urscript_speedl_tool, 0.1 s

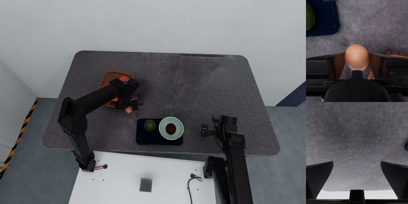R 331 828 340, 8 86 51, -99 0 15, 88. L -127 846 478, 3 99 11, -100 2 9, 41. Camera 946, 1 85 53, 100 -1 0

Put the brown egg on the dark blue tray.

speedl(in_tool([0.000, 0.000, 0.000, 0.00, 0.00, 0.00]), a=5) # right
rq_move(0) # right
speedl(in_tool([0.108, -0.093, 0.002, 0.05, 0.00, 0.36]), a=5) # left
rq_move(164) # left
